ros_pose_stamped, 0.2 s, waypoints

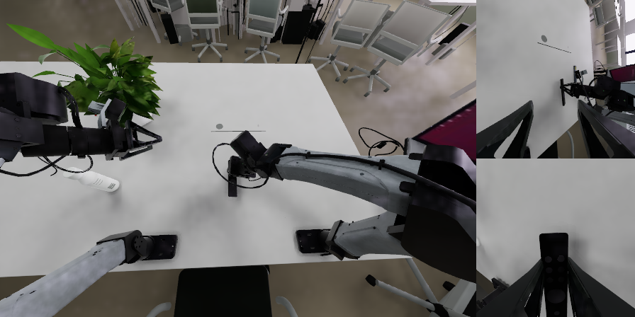R 257 12 53, 20 45 -87, 0 -89 -46, 35. L 272 237 241, 40 -62 -67, -6 -75 66, 65. Camera 61 8 564, 44 -3 -90, -3 -100 2
right_pose: {position: {x: 0.2565, y: 0.0124, z: 0.0532}, orientation: {x: -0.967, y: 0.024, z: -0.095, w: 0.237}}
right_gripper: {position: 0.0346}
left_pose: {position: {x: 0.2723, y: 0.2370, z: 0.2412}, orientation: {x: 0.914, y: 0.046, z: 0.199, w: 0.351}}
left_gripper: {position: 0.0654}

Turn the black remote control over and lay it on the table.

right_pose: {position: {x: 0.2538, y: 0.0032, z: 0.0355}, orientation: {x: -0.989, y: 0.016, z: -0.100, w: 0.106}}
right_gripper: {position: 0.0000}
left_pose: {position: {x: 0.2613, y: 0.2394, z: 0.2377}, orientation: {x: 0.922, y: 0.044, z: 0.176, w: 0.343}}
left_gripper: {position: 0.0658}
